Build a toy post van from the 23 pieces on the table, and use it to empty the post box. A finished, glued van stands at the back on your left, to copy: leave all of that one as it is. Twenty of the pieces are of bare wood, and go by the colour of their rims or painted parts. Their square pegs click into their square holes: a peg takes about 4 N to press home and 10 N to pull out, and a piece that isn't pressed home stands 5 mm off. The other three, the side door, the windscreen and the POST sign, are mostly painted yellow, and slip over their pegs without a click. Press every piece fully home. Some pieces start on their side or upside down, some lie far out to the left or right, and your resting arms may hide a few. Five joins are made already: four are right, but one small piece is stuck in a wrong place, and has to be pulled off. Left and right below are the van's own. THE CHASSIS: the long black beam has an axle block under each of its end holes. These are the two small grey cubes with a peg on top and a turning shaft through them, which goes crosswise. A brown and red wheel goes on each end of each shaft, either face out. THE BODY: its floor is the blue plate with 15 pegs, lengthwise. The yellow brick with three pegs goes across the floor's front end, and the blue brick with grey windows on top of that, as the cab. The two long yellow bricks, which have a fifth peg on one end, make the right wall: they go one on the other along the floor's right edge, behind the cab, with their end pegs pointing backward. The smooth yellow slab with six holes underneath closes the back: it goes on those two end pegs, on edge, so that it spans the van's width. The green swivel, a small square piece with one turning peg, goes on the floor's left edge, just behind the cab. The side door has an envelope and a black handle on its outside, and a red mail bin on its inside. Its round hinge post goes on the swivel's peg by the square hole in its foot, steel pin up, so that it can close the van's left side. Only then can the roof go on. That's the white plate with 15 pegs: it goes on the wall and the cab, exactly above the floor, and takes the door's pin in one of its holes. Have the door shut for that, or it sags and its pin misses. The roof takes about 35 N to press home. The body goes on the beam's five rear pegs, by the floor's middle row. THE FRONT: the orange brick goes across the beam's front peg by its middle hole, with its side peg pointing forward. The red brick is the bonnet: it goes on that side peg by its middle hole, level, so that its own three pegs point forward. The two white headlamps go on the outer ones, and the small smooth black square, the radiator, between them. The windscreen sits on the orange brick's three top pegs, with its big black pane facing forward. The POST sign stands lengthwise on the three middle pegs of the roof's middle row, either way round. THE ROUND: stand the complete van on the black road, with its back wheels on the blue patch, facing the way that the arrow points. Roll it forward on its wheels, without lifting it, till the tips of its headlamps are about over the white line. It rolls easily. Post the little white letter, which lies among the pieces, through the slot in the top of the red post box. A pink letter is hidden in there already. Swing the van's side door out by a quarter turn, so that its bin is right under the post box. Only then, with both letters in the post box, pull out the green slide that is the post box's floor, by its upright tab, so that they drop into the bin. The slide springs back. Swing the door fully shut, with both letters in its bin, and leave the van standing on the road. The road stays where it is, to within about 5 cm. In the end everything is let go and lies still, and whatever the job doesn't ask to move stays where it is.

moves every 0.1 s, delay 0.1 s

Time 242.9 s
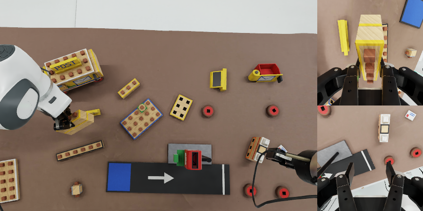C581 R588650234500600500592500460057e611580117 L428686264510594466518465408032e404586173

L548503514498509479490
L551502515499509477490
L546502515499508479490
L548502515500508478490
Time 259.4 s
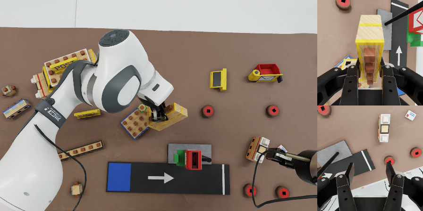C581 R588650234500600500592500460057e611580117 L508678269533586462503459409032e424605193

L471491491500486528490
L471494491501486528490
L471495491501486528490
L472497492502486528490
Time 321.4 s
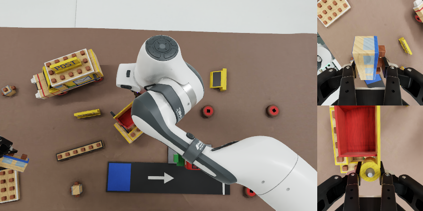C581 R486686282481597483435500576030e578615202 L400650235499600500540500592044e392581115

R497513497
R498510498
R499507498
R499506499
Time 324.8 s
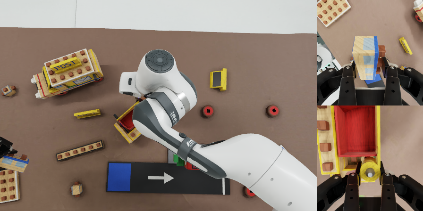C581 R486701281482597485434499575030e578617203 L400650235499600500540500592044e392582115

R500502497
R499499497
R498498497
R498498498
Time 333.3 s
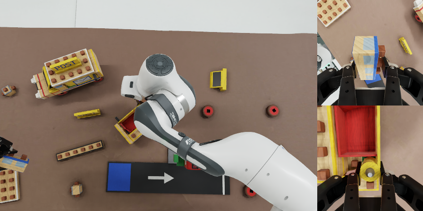C581 R487707279482597482435502576030e579618204 L400650235499600500540500592044e392582115

R498501501
R499503501
R500505500
R501506500
R501508500
R502510499
R502512499500501500490
R503513498
R503513498
R503513498
R503513498
R503513498
R503513498
R503513498
R503513498
R503513498
R502511499
R501508499
R501505500
R500503500
R500503500500500500514
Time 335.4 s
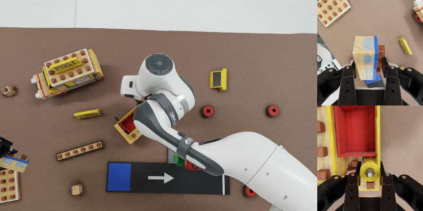C581 R487707279482597482435502576030e579619205 L400650235499600500540500592044e392582115

R500503500500500500514
R500503500500500500514
R500502501500500500509
R501498503
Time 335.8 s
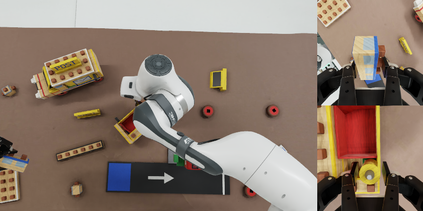C581 R486709278482596480435503576044e578620205 L400650235499600500540500592044e392582115

R502494504
R502493503
R503495501
R503496499
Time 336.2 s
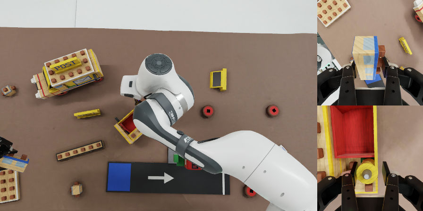C581 R486709279481596481435502576044e578620205 L400650235499600500540500592044e392582115

R503498498
R503498498
R503498498
R503499498
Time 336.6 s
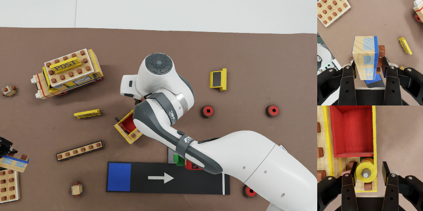C581 R486708280481596482435502576044e578620205 L400650235499600500540500592044e392582115

R503500497
R503501497
R503501498
R503501499
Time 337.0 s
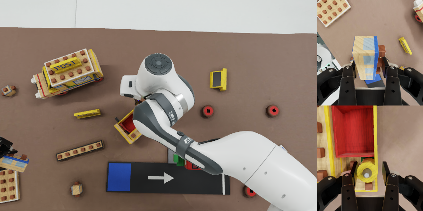C581 R486708279482597482435502576044e578619205 L400650235499600500540500592044e392582115

R502500500
hold
hold
hold
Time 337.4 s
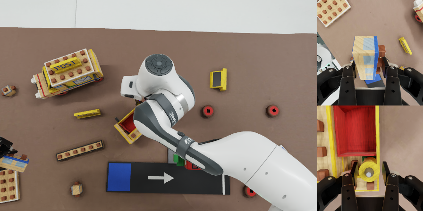C581 R487708279482597481435503576044e579619205 L400650235499600500540500592044e392582115

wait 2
R501491502 L509500504500501499490
R502482503 L518500507500502498490
R505468506 L531500512499507494490
R507457507 L541501517499511491490
R505460506 L537502518498511491490
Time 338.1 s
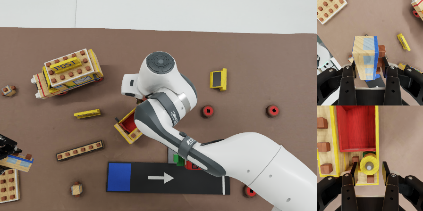C581 R489702281483597483435502576044e579617204 L406650236504600501544497590044e392581116

R500457501497501505540 L533501519498512491490
R495457496496503509540 L530501519498513490490
R493455493495504512540 L529500519499513489490
R492452489493505516529 L530499519499514488490
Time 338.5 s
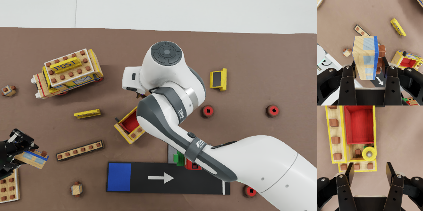C581 R489689282478596484437499577069e582613202 L416651240514599499554493584044e392580121

R492451485493505518517 L532499519500515487490
R493460485494505516505 L527499517500513489490
R492461484494506518500 L528499518501514488490
R490460483493507520500 L530499518501516486490
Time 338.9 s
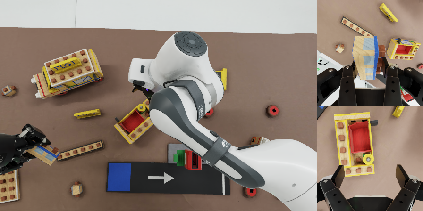C581 R488675279463591480441494581086e588607199 L424651243526597498564484575044e391579125

R491469486494505516500 L524499516501512489490
R493466486494505517500 L525500517502513488490
R490461485493506520500 L529500517503514487490
R490468488494505517500 L524500515502512490490
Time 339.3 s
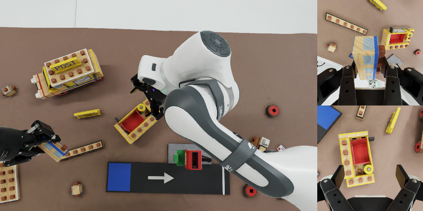C581 R486667276449583478447490584086e594602196 L430650246537593497570475567044e391579129

R492465488494506517500 L524500515502512489490
R489460487493506518500 L527500516503513488490
R489463488494505516500 L524499515503511489490
R488460487494505515500 L525500516504512489490
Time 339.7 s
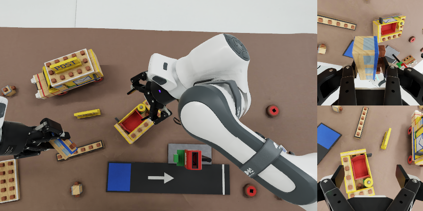C581 R484657272436573476453487587086e598598193 L437650248547588495574464556044e391579133

R485457485494505516500 L527500517505512488490
R484459486495505515500 L525500516504511489490
R482469487496504511500 L529501518505512488490
R479478488497503508500 L533501519507514486490
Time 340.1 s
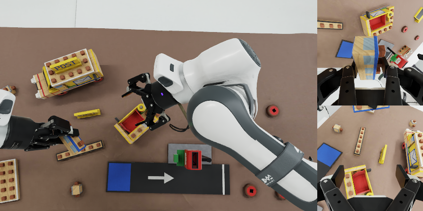C581 R480647268426563474458487590086e601595189 L443650251557582493575452546044e392578137

R477488491498502506500 L539501522509515484490
R478494494498502506500 L542502524510515483490
R483494498498502505500 L542502524509513485490
R487492501498502505500 L538503522508511488490
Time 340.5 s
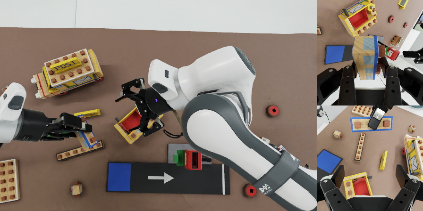C581 R475647264425561475458486590086e601594188 L455650255571570492569433528044e394578144

R490489503498502505500 L533502520506509491490
R491487504498502505500 L528501517505507493490
R491487504498502505500 L520500513503505495490
R491487504498502505500 L517499511502504497490
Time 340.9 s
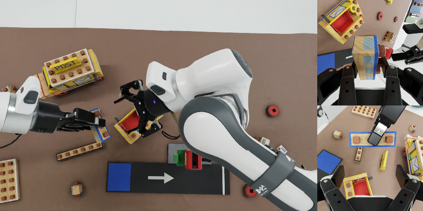C581 R475647264424560475459486590086e600594188 L463651259576564491565426519044e398579149

R493489504499501504500 L515499510501503498490
R494491503500500503500 L515499509501503498490
R496493503 L516499509500503498490
R497496502 L516500509500503498490
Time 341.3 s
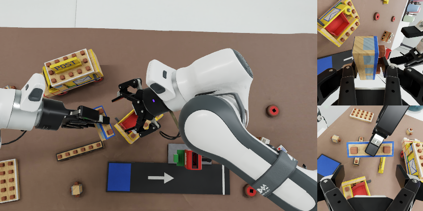C581 R473645264423558475461486591086e600594188 L465650261577563491564425517044e399579151

R499499502 L516501508
L515501507
R500502501 L512501506
R500502501 L510501505
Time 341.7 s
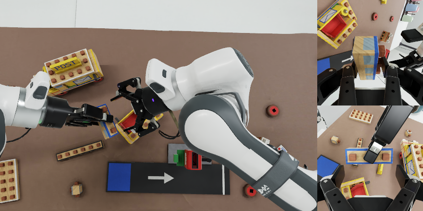C581 R473644264422558475461485591086e600594188 L467650262578562491563424516044e400579153

L509500505
L508500504
L508500504
L508501503
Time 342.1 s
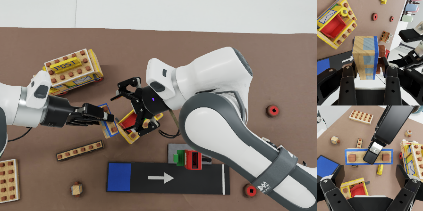C581 R473644265422557475460485591086e600595189 L468650262578562491563424516044e400579153

L507501503
L504501502
hold
hold
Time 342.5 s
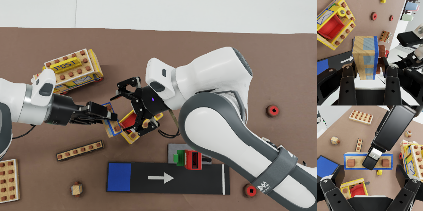C581 R473644265422557475460485591086e600595189 L470651263578562489563424515044e401580155

L499499499
L499499498
L500499498
L500499498
L500499498
L500499498
L500499498
L500499498
L500499498
L500499498
L500499498
L500499498
L500499498
L500499498
L500499498
R498502499 L500499498
R496504498 L500499498
R493506498500501500500
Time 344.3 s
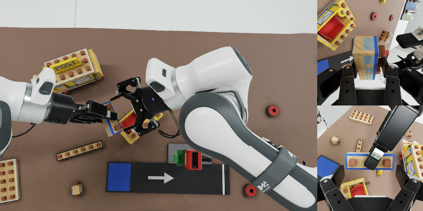C581 R473644265422557475460486591086e600595189 L470650264578562489563424515044e402580156

R492507498
R491508499
R492508500
R491509500
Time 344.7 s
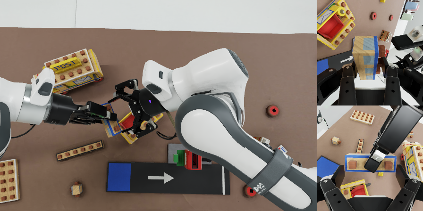C581 R471645263422557474459486590086e599595189 L470650263578562489563424515044e401580155

R490510500499502500500
R491510501
R492509502499503501500
R494507503499503501500
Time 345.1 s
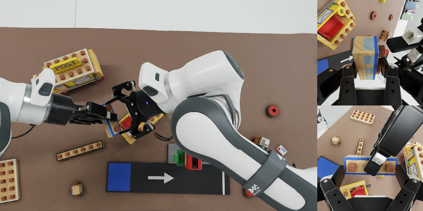C581 R469646263423558474459485590086e598595189 L470650263578562489563424515044e401580155

R495506503498503501500
R496505502498502501500
R496505502498502501500
R496505502
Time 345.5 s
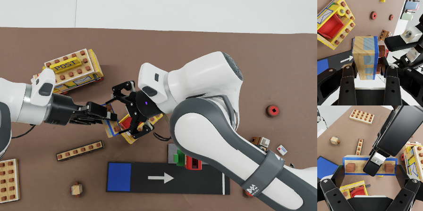C581 R469647263422558475460486590086e598595189 L470650263578562489563424515044e401580155

R496503501
R497501500
R498499499
R500498499
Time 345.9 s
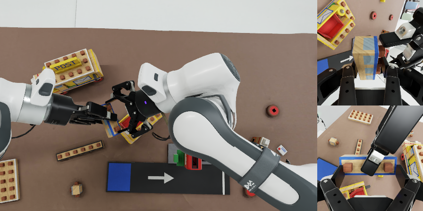C581 R468648263421557475461487591086e598596190 L470650263578562489563424515044e401580155

R501498500
R502498500
R502499501
R502499501
R502499501
R502499501
R502499501
hold
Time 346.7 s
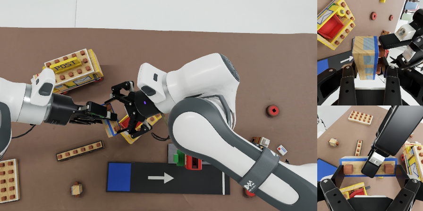C581 R468648263421556475461487591086e598596190 L470650263578562489563424515044e401580155

hold
hold
hold
R500500499500500500460
R500500499500500500460
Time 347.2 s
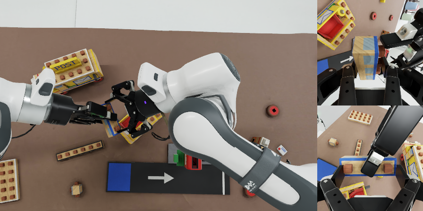C581 R468648263421557475461486591086e598596190 L470650263578562489563424515044e401580155

R501500499500500500460
R500500500500500500460 L501500498
R500500500500500500460 L501500498
R500500500500500500460 L501500498
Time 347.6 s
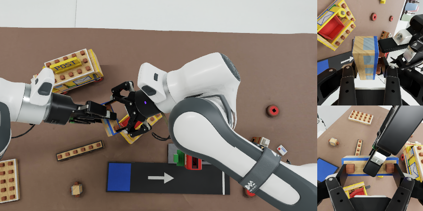C581 R468648263422557475461487591077e598596190 L469650264578562490563424515044e401580155

L501500498
L501500498
L501500498
L501500498
L501500498
L501500498
L501500498
L501500498
L501500498
L501500498
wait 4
L501500499500500500526
L501500499500500500526
L501500499500500500526
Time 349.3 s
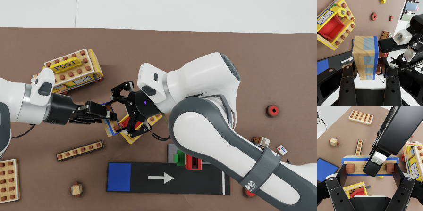C581 R468648263422557475461487591077e598596190 L470650263578562489563424516050e401580155

L499500501501500500520
L495500505501498500508
L494500506
L494500506
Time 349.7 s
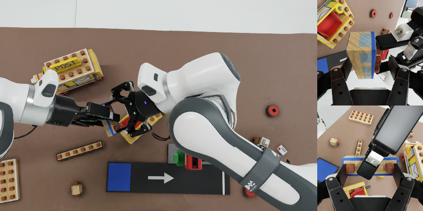C581 R468648263422557475461487591077e598596190 L471650262578561487563424515070e402580155

L495500506
L497500504
L499500503
hold
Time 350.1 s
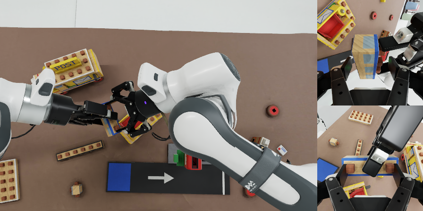C581 R468648263422557475461487591077e599596190 L469650263578562489563424516070e401580155

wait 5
R508506499 L493494500
R515511498 L485488501
R528517501501499497490 L472481500501501501500
R538521504503498495490 L461477498501501502500
